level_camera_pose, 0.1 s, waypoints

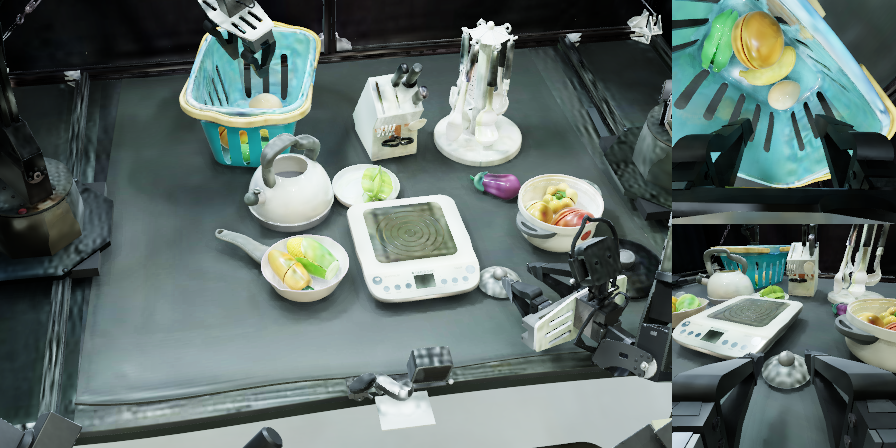R 239 840 844, -55 14 82, 83 2 55, 34. L -137 754 1236, 21 95 22, -63 -5 78, 61. Camera 887, 0 66 75, 100 0 0
R560710461445514582583502555034 L466689559521595522437495578061

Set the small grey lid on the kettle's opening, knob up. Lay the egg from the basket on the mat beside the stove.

R560709461445512583583502555033 L466688559522595522437496578061
